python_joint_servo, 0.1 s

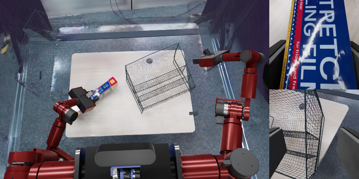R joints 166 -69 75 39 -125 91 -25, 579 -412 245, 39 52 -76, 49 -82 -31, 55. L joints -90 -94 121 -117 -8 79 24, 451 215 68, 46 -50 -74, -80 -59 -10, 50. Camera 6 -28 1291, 36 -1 -93, -4 -100 -1
right.servo_j([2.890, -1.212, 1.316, 0.686, -2.174, 1.584, -0.437])
right.gripper.move(0.055)
left.servo_j([-1.576, -1.648, 2.118, -2.045, -0.140, 1.376, 0.416])
left.gripper.move(0.050)

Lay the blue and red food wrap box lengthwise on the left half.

right.gripper.move(0.054)
left.servo_j([-1.562, -1.746, 2.125, -1.997, 0.113, 1.343, 0.233])
left.gripper.move(0.040)
